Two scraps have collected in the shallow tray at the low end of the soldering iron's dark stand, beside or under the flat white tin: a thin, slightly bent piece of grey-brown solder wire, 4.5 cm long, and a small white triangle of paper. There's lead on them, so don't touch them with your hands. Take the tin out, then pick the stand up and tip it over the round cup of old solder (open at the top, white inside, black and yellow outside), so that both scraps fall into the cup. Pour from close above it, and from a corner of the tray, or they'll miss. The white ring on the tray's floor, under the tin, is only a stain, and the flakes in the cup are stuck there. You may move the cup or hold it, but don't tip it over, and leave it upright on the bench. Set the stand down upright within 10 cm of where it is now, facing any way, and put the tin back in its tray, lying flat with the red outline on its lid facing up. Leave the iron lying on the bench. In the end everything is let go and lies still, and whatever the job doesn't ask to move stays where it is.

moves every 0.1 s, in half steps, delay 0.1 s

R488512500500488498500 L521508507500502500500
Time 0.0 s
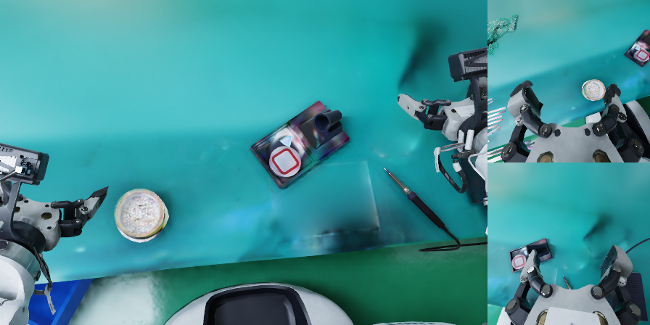C573 R599667334481555581597496525121e629665213 L454667289512560579599502484120e475654169

R475526503500478496500 L545518514500504502500
R482528502501472494491 L560518518498510502500
R484524500501468494491 L560516520498514504500
R494518503501470492490 L556518519495520505491
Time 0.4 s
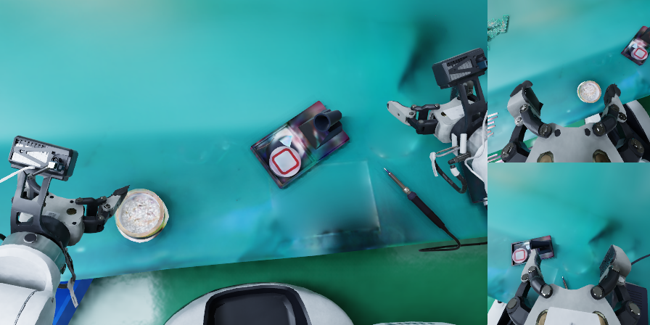C573 R594671334468555577591494541116e633664214 L462671291514561578598504480120e477655171

R494514503501470492494 L558520517495526507491
R493510505501468494493 L556520517493528509490
R495512505501468494495 L556520517493530509495
R497512506503470494493 L556520519493532511493
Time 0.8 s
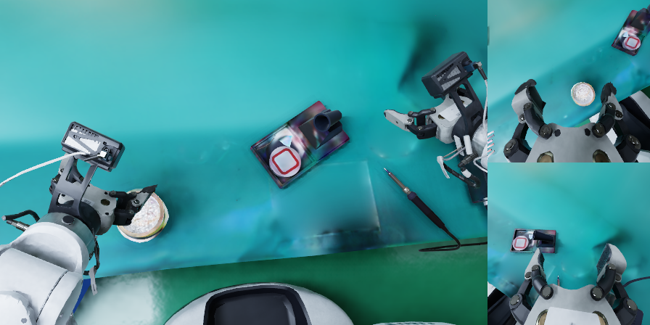C573 R591674334453557568578490562106e640661217 L474675294524566572592508462109e472656175

R494512503501470494495 L554522517491532511495
R490512503501468494493 L554520519493532511492
R491510505503468494495 L554520519493532511494
R491512505501468492493 L556520517493532511492e447490556
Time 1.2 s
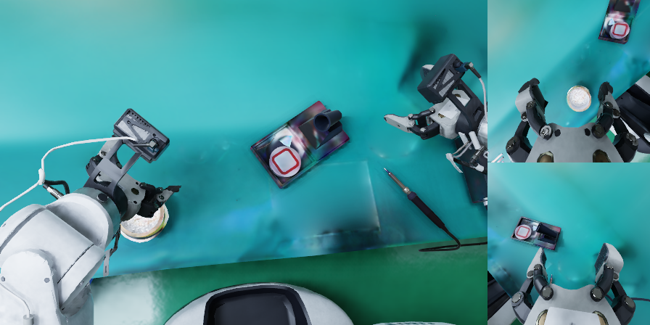C573 R589677334440558556560486579098e646658224 L485680298534572561580512441100e465656184

R491512505501468492495 L554518519493532511495e440484559
R489510505503468494493e540462547 L552520517493534511492
R491512505501470494495e542456548 L552520517493534511495
R496516501501468492493 L552520519493532511492e463482574
